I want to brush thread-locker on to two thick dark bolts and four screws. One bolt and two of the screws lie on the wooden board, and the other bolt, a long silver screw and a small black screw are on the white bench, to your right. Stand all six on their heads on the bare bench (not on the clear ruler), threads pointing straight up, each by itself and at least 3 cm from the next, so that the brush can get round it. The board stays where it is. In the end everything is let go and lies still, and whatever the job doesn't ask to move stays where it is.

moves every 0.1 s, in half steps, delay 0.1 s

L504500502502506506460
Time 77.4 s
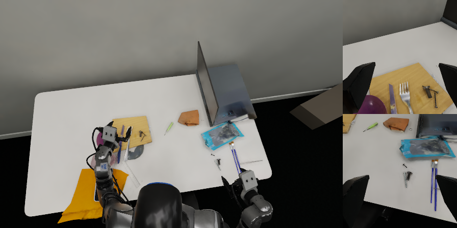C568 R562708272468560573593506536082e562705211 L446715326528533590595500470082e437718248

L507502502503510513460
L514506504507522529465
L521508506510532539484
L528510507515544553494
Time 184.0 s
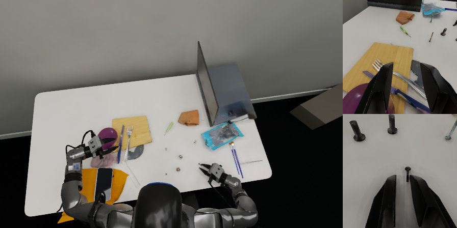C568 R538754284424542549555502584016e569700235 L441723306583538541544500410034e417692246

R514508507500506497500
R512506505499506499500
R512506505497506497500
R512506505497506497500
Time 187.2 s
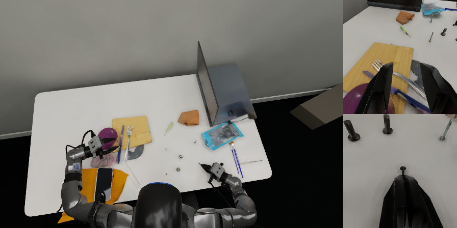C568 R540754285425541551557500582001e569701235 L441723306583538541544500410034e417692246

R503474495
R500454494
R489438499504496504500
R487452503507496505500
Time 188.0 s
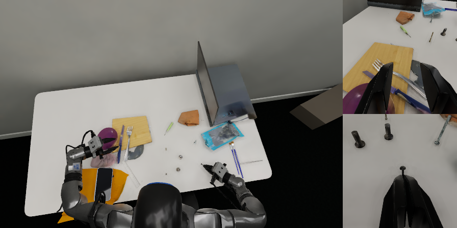C568 R541748283427546550558502582001e573692234 L441723306583538541544500410034e417692246

R495486507505498503500
R495486507505498503500
R497484508508498503500
R497484508508498503500
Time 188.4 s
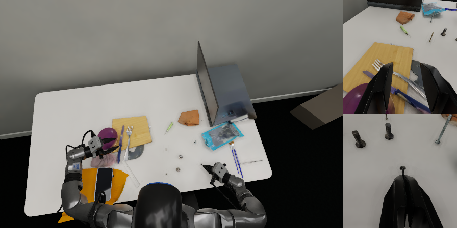C568 R541748283427546550558503581001e573692234 L441723306583538541544500410034e417692246

R495484510508498503500
R494484508507498505500
R494484508507498505500
R494484508507498502500
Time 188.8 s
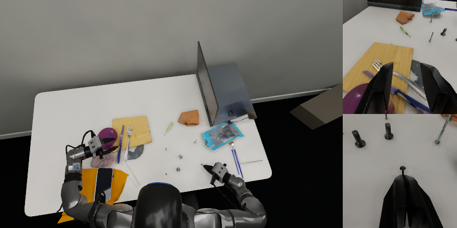C568 R541748283427546550558503582001e573692234 L441723306583538541544500410034e417692246

R502484509502498496500
R508482506496496490500
R523480501485494474500
R533478498474492462500
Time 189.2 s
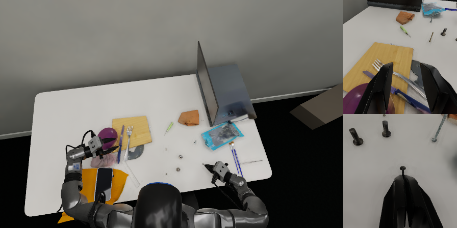C568 R545747284431554548558502581001e574686235 L441723306583538541544500410034e417692246

R544480493462488448500
R549484489456486441500
R552490486452486433500
R555494484451486429500
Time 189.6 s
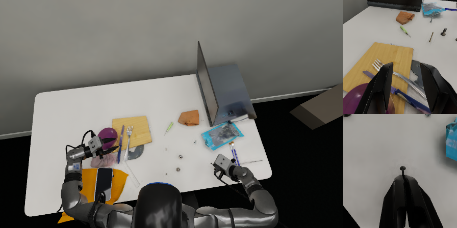C568 R554744284451582530554502584001e575675238 L441723306583538541544500410034e417692246

R556496485454486426500
R562496488457486424500
R556498491458486422500
R556500494460486418500
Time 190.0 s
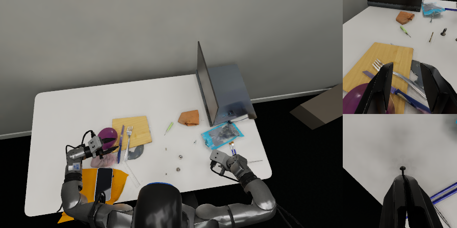C568 R562744281490600500548505587001e573674245 L441723306583538541544500410034e417692246

R550504496468488421500
R548506497474490425500
R540512500482492441500
R530514503487494455500
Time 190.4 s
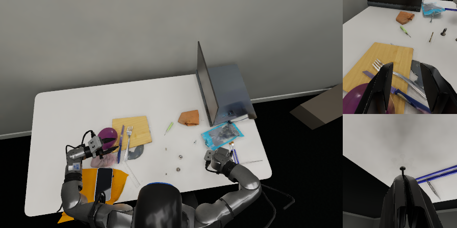C568 R569746280534592480543503590001e567681259 L441723306583538541544500410034e417692246

R518516505494496476500
R508516512501496489500
R502514514503496497500
R496514514503494500500
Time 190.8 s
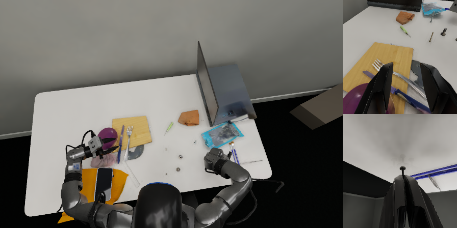C568 R572750278548584475544502590001e562686263 L441723306583538541544500410034e417692246

R495510515504494502500
R493510517504494504500
R493510517504494504500
R490512516504492504500
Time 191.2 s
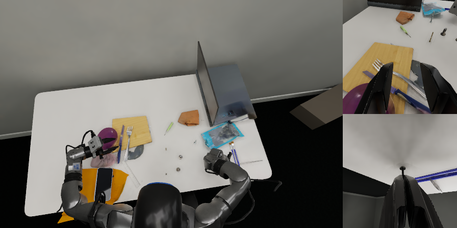C568 R573751278549583475545500589001e562687263 L441723306583538541544500410034e417692246

R489512515501492504500
R488512513501490504500
R487512512500488506500e499512496
R487512512501486507500
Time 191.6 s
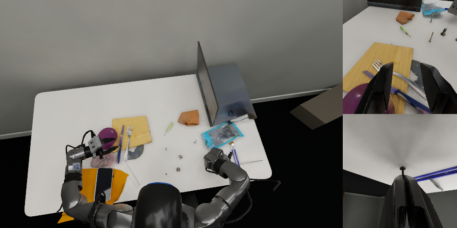C568 R573752279550583474547499588001e561688263 L441723306583538541544500410034e417692246

R487512512501486507500
R487512512501486507500
R487510512500486506500
R487510512498486507500
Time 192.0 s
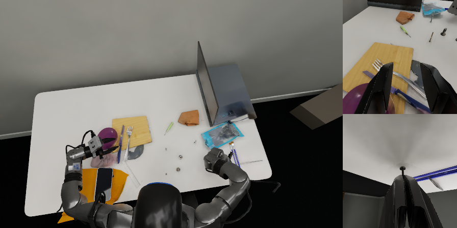C568 R574752279550583474548499588001e562689263 L441723306583538541544500410034e417692246

R487512512498486507500
R485512510498486507500
R485512510499486508500
R485512510501486507500
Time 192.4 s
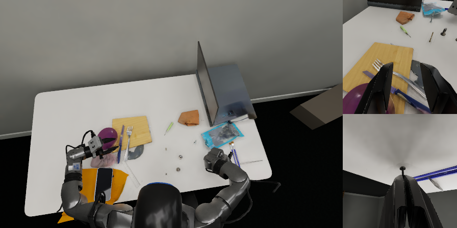C568 R574752279550583474547499588001e562689263 L441723306583538541544500410034e417692246

R485512510501486507500
R485510510500488506500
R485510510498488507500
R485512510498488507500
R485508510498486507534
R485502510498486507534
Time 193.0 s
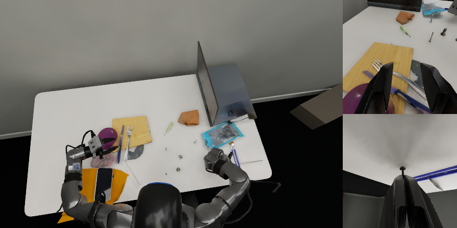C568 R573752279550583475546499589007e562689263 L441723306583538541544500410034e417692246

R487492509501492504522
R488488513503494503500
R485478519503496503500
R479468521503496503500
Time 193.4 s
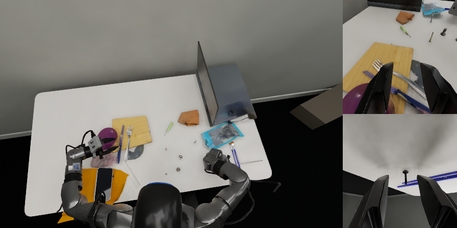C568 R572752279549583475544501590034e562688263 L441723306583538541544500410034e417692246

R479450519504494504500
R482438513504492504500
R499422499504490504500
R509414486504490504500
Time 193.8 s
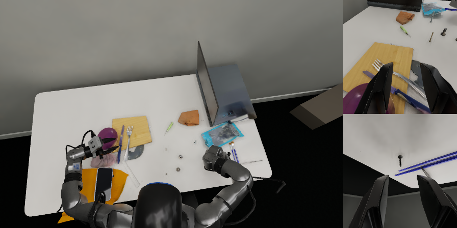C568 R571742281549584478543498590034e563681263 L441723306583538541544500410034e417692246

R519416473501492504500
R516424470500492506500
R510446475496494504500
R501464483493494504500
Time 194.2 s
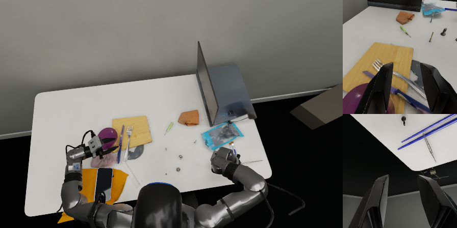C568 R576728275549585479544497590034e568669257 L441723306583538541544500410034e417692246

R495484494494494502500
R496492501500494503500
R494496508501492501500
R494496511501492501500
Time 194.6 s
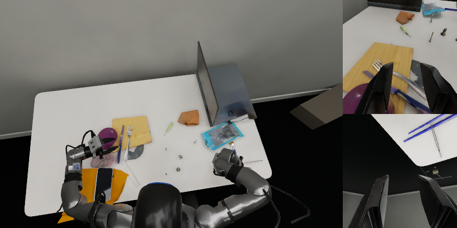C568 R576725273548584476545500589034e569666254 L441723306583538541544500410034e417692246

R495496512501494501500
R495498512503494503500
R493498514503492503500
R493498514503492503500
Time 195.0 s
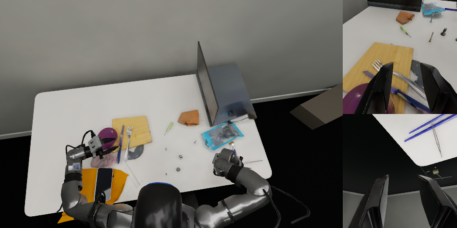C568 R576725272548584475544501590034e569666254 L441723306583538541544500410034e417692246

R494496511501494501500
R494496511501494501500
R494496511501494501500
R495498512503494503500
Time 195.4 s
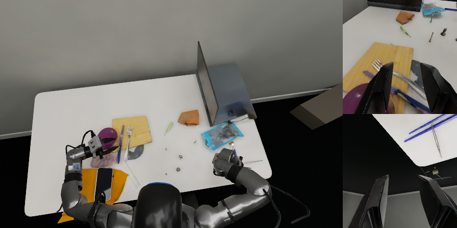C568 R576725272548584475544501590034e569666254 L441723306583538541544500410034e417692246

R495498512504492502500
R495498512504492502500
R494496511501494501500
R495496510501494501500
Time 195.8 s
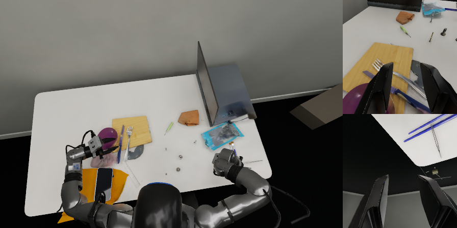C568 R576725273548584476544500590034e569666254 L441723306583538541544500410034e417692246

R495496510501494501500
R495496512503494503500
R495496512503494503500
R495496512503494503500
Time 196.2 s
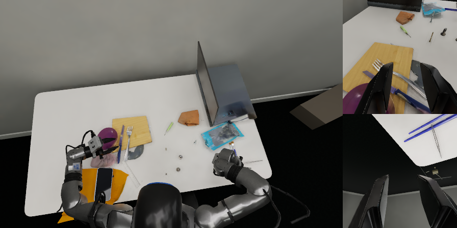C568 R576725273548584476544501590034e569666254 L441723306583538541544500410034e417692246

R494498511501494501500
R494498511501494501500
R495498510501494501500
R495496510501494501500
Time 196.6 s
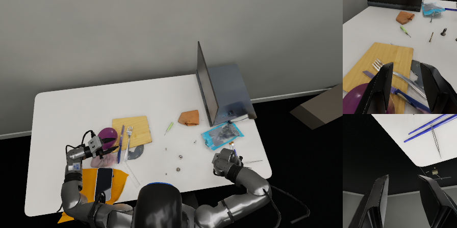C568 R576725273548584476544501590034e569666254 L441723306583538541544500410034e417692246

R495496510503494503500
R495496510504494502500
R495496512504494502500
